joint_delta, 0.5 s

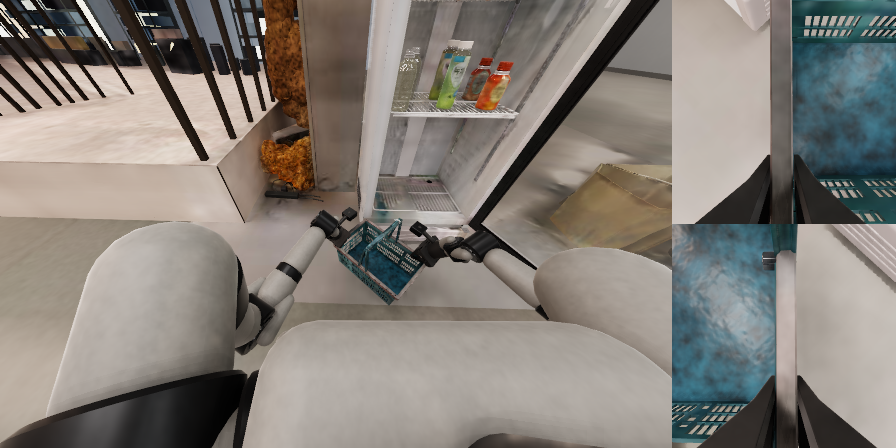R joints 7 56 -7 -123 17 48 -33, 476 -232 231, 38 37 -84, 69 -73 -1, 12. L joints -7 12 -27 -103 -19 64 -39, 551 31 228, 35 -38 -86, -72 -69 1, 13. Torso joints 77. Base. Camera 66 59 813, 70 0 -71, 0 -100 0

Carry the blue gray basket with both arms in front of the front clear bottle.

R449513495629455368383488 L528406487529474536584487 B500500500
